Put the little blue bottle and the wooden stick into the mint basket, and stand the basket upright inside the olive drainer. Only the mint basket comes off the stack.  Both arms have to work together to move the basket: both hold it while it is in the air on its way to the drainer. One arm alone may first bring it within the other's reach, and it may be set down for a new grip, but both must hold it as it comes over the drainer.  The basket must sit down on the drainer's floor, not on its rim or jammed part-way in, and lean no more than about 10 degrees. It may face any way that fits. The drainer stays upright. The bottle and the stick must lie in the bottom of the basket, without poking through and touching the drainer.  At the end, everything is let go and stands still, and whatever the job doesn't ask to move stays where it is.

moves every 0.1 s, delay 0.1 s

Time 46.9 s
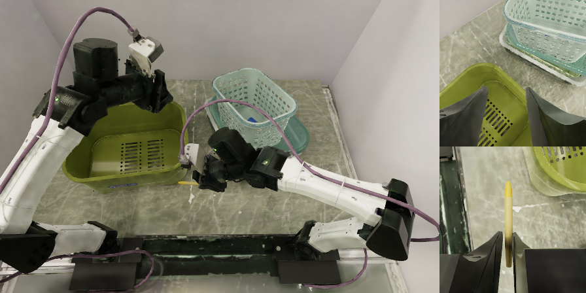C559 R490662324425566510510497599009 L468619369556542571578500438045

R523428487500497507491
R527419488499497506491
R520432490501497508491
R523434486500496507491
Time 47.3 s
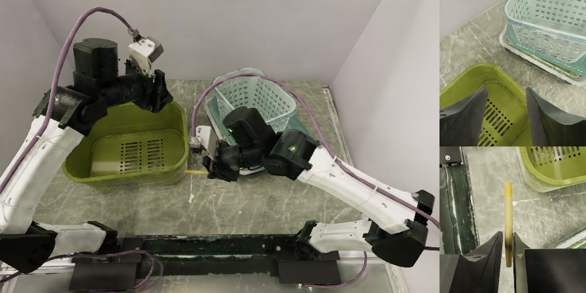C559 R496644324424564511512496599009 L468619369556542571578500438045

R526442488499498505491
R528433494499500505491
R526442509500504506491
R525461518498506504491
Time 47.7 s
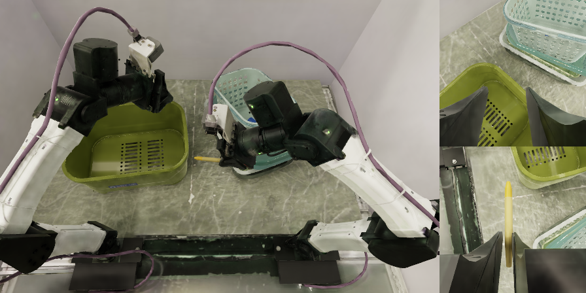C559 R504628325424564514515496599009 L468619369556542571578500438045

R518479513497504503491
R513488518497505503491
R508490521499505505491
R508488529501508506491
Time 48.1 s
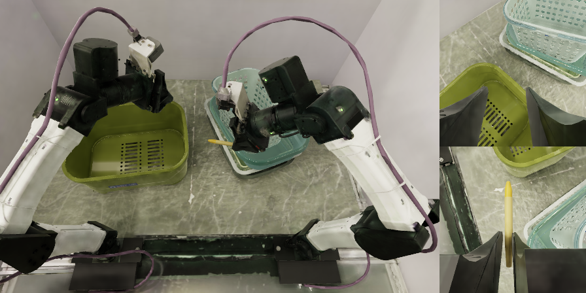C559 R511626334429568519525500597009 L468619369556542571578500438045

R504485524503506507491
R502484525504506507491
R502483529505507507491
R505484537505510507491
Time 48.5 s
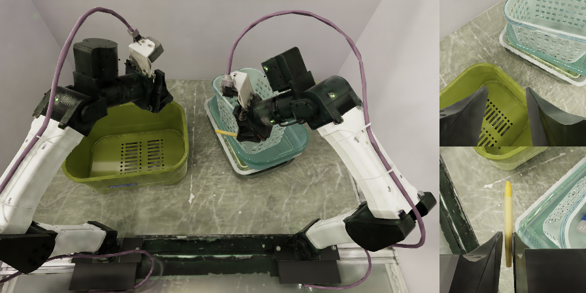C559 R515629343433571523535503594009 L468619369556542571578500438045

R504483532506508507491
R503484534506509507491
R502482536508510507491
R503482544508512507491
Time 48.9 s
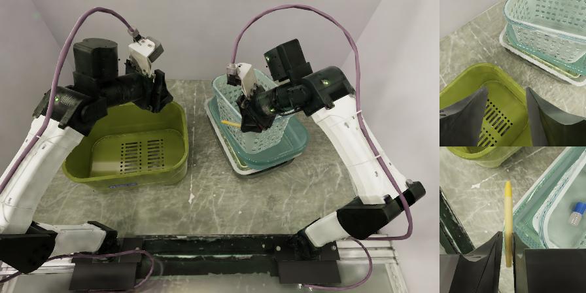C559 R518632352438574527544505589009 L468619369556542571578500438045

R502481538508511507491
R502482540508511506491
R502481540508512506491
R504481546508514506491
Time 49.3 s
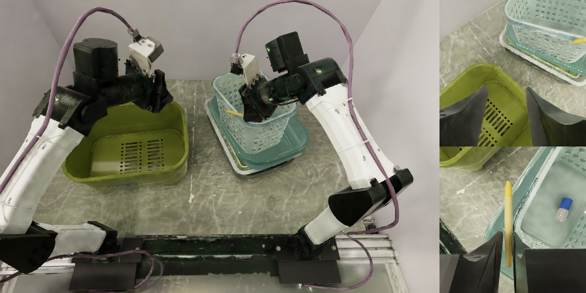C559 R521635363443576533554504584009 L468619369556542571578500438045

R502480538508511506491
R504482540508512506491
R504481541508513505491
R506480547509515505491
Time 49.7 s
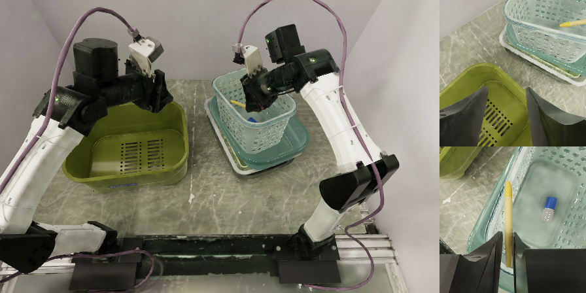C559 R524638374449577538563504577009 L468619369556542571578500438045

R503480540509512505491
R504482536508512505491
R502480531508510505491
R501476531509510506491
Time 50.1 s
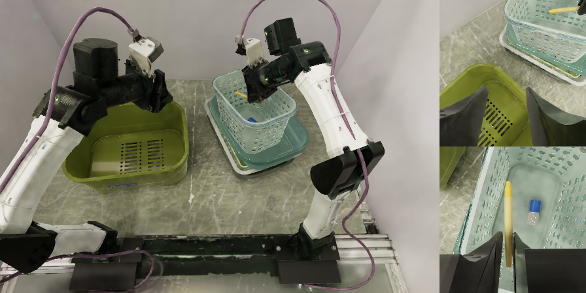C559 R527641385456579543572502570009 L468619369556542571578500438045

R502478528508509506491
R502480522507508505491
R500479514507506505491
R498477512507505505491
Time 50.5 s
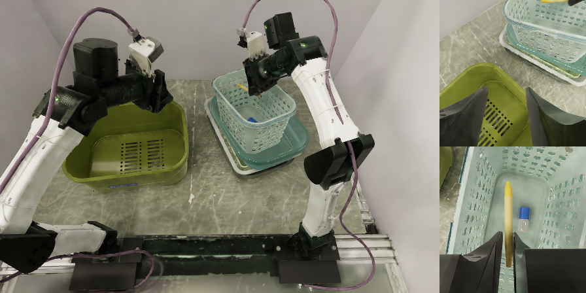C559 R529641393460579547577501564009 L468619369556542571578500438045

R498476510507504506491
R498476512507504506491
R499479512507504506491
R499479512506505505491
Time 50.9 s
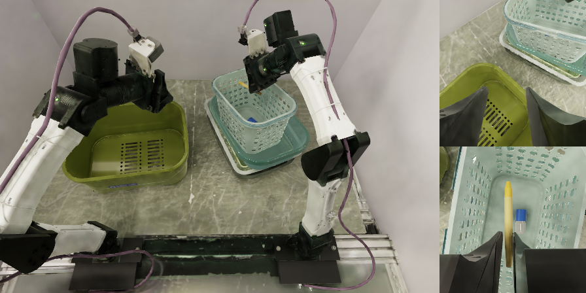C559 R529642395462579548579500562009 L468619369556542571578500438045

R498479512507505505491
R497476510507504506491
R497477506507503506491
R496475504507502506491
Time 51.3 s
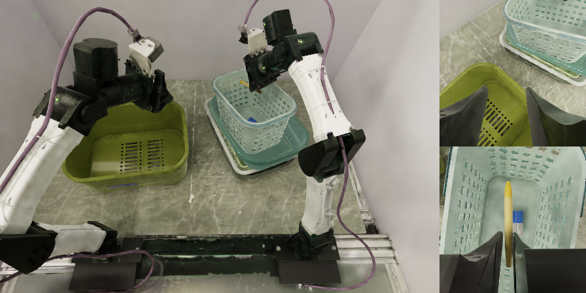C559 R530643397464579549580500560009 L468619369556542571578500438045

R496475504508501506491
R496475504508501506491
R496476504508501506491
R496476504508501506491
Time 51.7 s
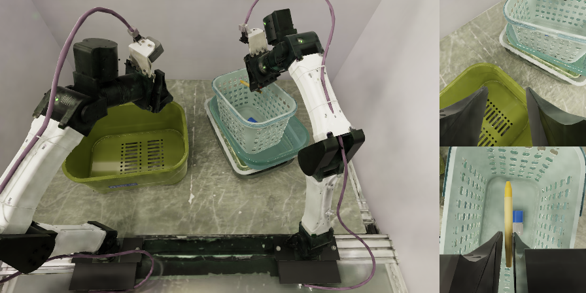C559 R530642398464579549581501559009 L468619369556542571578500438045

R496477503507500505491
R496479501506500504491
R497481499505499503491
R498489497503499502491
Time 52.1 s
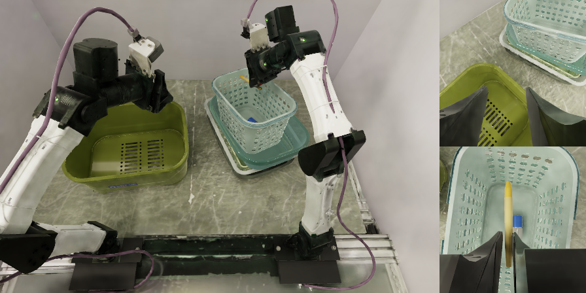C559 R529639399462576553582501558009 L468619369556542571578500438045

R499496497
R499501498
R500507499
R500510500497500499491
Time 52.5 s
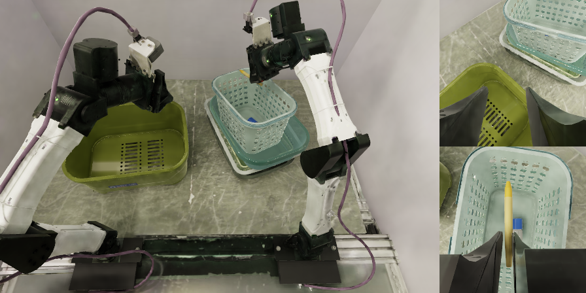C559 R529634399460572556581500558009 L468619369556542571578500438045

R500510500497500499491
R500509500
R500508500
R500507500
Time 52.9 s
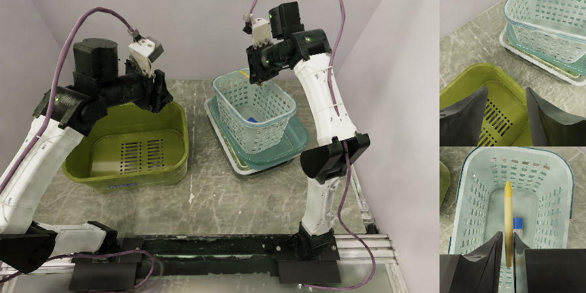C559 R529635398460573555581500558009 L468619369556542571578500438045

R500506501
R500504501
R500502501
R500502501
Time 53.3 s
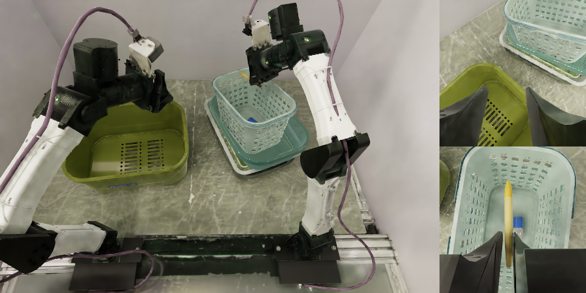C559 R529636398460574554581501558009 L468619369556542571578500438045

R499517500498500499491
R498532498495500498491
R498530498496500498491
R499524499499501499491
R498516501502501500491
